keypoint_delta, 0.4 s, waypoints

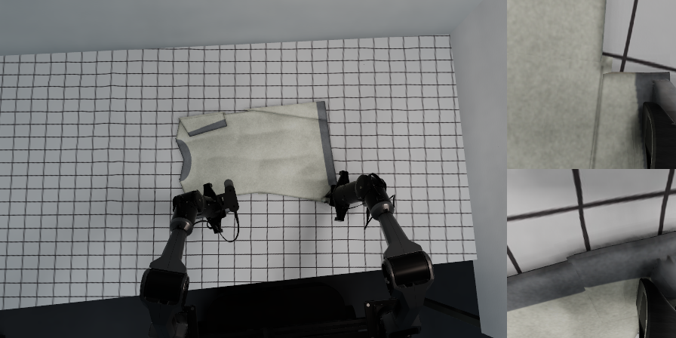R 222 1439 114, -35 93 -7, -14 -12 -98, 12. L -95 1442 83, 34 94 -2, 25 -11 -96, 12. Camera 1461, 0 99 14, 100 0 0

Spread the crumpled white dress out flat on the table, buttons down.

R475456518538508486545512509 L510456519473509506481506484
